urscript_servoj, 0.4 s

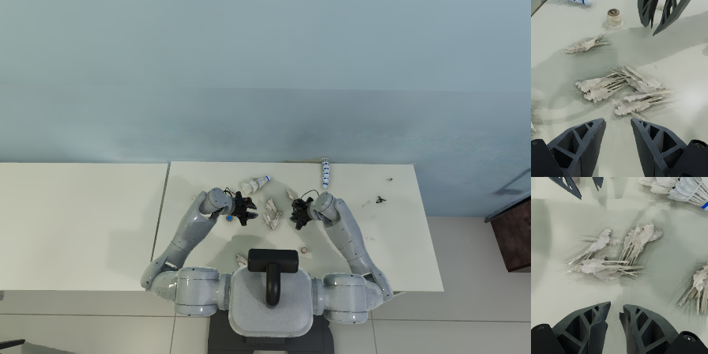R joints -79 -56 71 -116 -24 55 79, 364 -93 72, 17 48 -86, 92 -38 -3, 15. L joints 76 -51 -66 -109 4 39 -66, 379 72 74, 17 -63 -76, -97 -24 -2, 25. Camera -116 15 1334, 47 1 -88, 4 -100 1
servoj([-1.3845, -0.9794, 1.2357, -2.0206, -0.4244, 0.9634, 1.3847]) # right
rq_move(206) # right
servoj([1.3335, -0.8827, -1.1472, -1.9047, 0.0781, 0.6868, -1.1605]) # left
rq_move(176) # left

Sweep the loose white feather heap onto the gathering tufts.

servoj([-1.3894, -0.7057, 1.4360, -2.0737, -0.2056, 0.9090, 1.4846]) # right
rq_move(209) # right
servoj([0.9431, -0.7859, -1.0748, -1.6077, 0.0609, 0.3607, -1.5345]) # left
rq_move(173) # left
